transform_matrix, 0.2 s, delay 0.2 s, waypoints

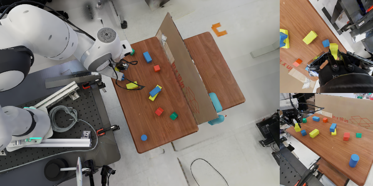R 459 168 56, 1 0 -100, -79 62 -1, 28. Camera 447 -238 1029, 8 24 -97, 95 -31 0
matrix: -0.615 -0.788 0.010 0.459 -0.788 0.615 0.003 0.168 -0.008 -0.006 -1.000 0.056; gripper: 0.028

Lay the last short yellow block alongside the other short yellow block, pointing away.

matrix: -0.944 -0.329 0.001 0.491 -0.329 0.944 0.002 0.043 -0.002 0.002 -1.000 0.084; gripper: 0.000
